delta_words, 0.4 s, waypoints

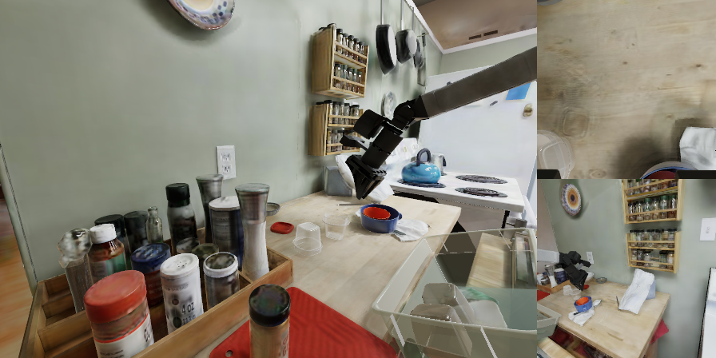R 281 180 608, -38 85 37, 79 9 61, 22. Camera 289, 0 20 98, 100 1 0

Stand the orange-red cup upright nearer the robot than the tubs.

R right 75 up 19 away 20 tipnear 14 ccw 8 tipright 7 open 1
